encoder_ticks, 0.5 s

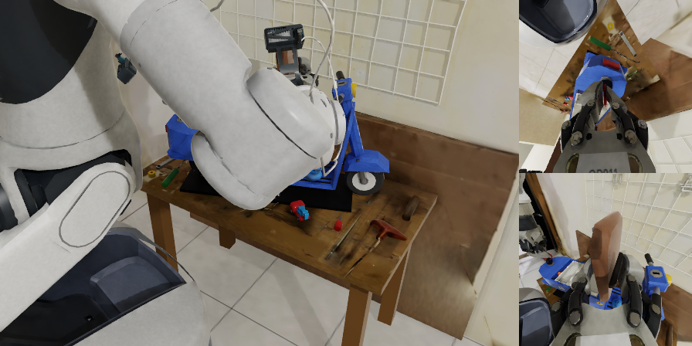R joints -80 -28 42 -101 -53 -16 -24, 418 -116 328, 57 82 1, 82 -56 9, 45. L joints -16 -79 60 -109 124 -23 16, 292 133 207, -4 0 -100, 46 89 -2, 4. Camera -219 -780 684, 54 64 -55, 76 -65 0
1137,1726,2528,894,1445,1863,1777,45,1869,1146,2728,811,3455,1791,2235,4

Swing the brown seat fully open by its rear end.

1160,1722,2540,950,1537,1782,1790,45,1869,1146,2728,811,3456,1791,2235,0
